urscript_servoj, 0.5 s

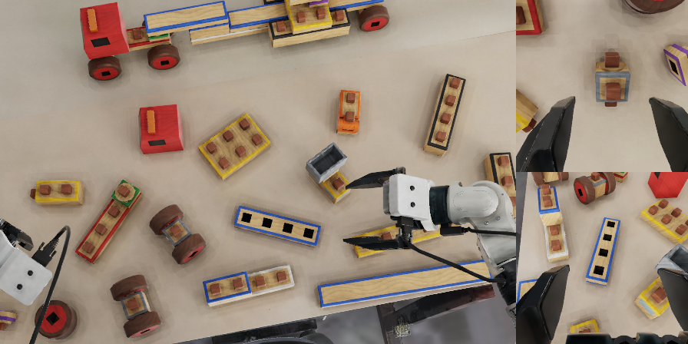R joints -28 -72 24 4 48 -2 66, 270 -133 107, 13 85 -50, 99 -12 6, 69. L joints -95 82 -113 45 -2 -63 -56, 254 339 69, 0 -1 -100, -76 65 0, 55. Camera 70 17 929, 31 -3 -95, -10 -100 0
servoj([-0.4897, -1.2602, 0.4243, 0.0695, 0.8356, -0.0326, 1.1541]) # right
rq_move(36) # right
servoj([-1.6584, 1.4269, -1.9785, 0.7875, -0.0280, -1.1051, -0.9734]) # left
rq_move(81) # left

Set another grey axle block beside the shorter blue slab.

rq_move(33) # right
servoj([-1.5864, 1.4060, -1.9792, 0.8088, 0.0463, -1.0757, -0.8575]) # left
rq_move(80) # left
